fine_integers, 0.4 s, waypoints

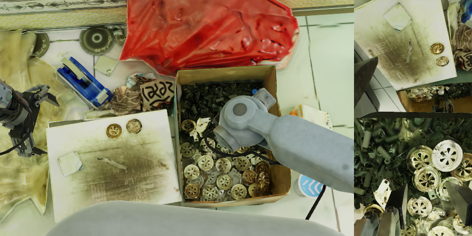R 355 -88 52, 13 3 -99, -65 -75 -11, 47. L 280 293 259, -2 -26 -96, 100 -9 0, 100. Camera 98 13 1178, 24 2 -97, 10 -100 0
35498,-8767,5205,-28685,10789,-1682,4750,28034,29275,25879,21780,19841,-2885,10014

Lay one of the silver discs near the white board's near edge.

35536,-8848,3586,-28754,10778,-1681,4670,28023,29267,25886,21766,19854,-2882,10003
